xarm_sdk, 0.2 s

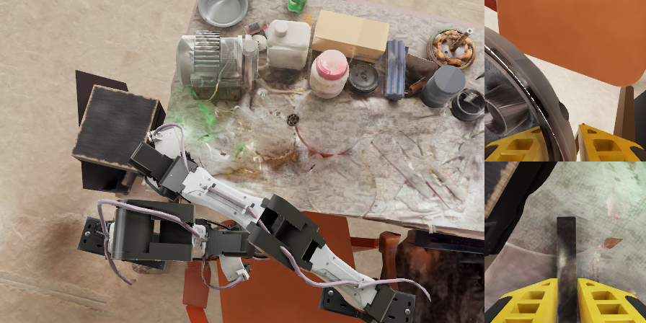R 213 231 11, 35 24 -90, 53 -85 -2, 13. L 77 32 -79, 21 -34 -92, -49 78 -40, 18. Camera -1 5 1114, 23 5 -97, 23 -97 0
right.set_servo_cartesian([213.5, 231.0, 11.0, -178.8, -25.3, 31.4])
right.set_gripper_position(119)
left.set_servo_cartesian([77.0, 31.9, -78.9, -156.5, -0.4, -148.1])
left.set_gripper_position(161)

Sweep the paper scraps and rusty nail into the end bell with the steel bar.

right.set_servo_cartesian([237.3, 176.4, 10.2, -179.4, -24.0, 15.6])
right.set_gripper_position(0)
left.set_gripper_position(0)
